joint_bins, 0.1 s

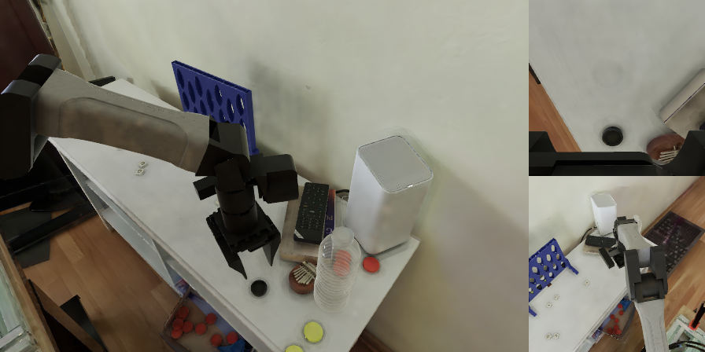R joints -38 157 129 -61 -2 -111, 396 -354 63, 4 2 -100, 96 -29 4, 48. Camera 206 -599 585, 49 54 -69, 71 -70 -5

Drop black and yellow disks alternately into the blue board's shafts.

128 129 129 127 129 126 167
